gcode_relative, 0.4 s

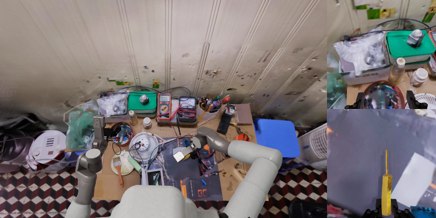R 350 -195 34, -8 15 -98, 89 45 0, 15. L 472 223 273, 81 -15 -56, -16 -99 2, 70. Camera 55 -35 1292, 44 -2 -90, -6 -100 -1

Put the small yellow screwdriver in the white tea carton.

T1 G91 G1 X-34.9 Y37.0 Z22.8 A3.1 B2.8 C-23.4 S0.0
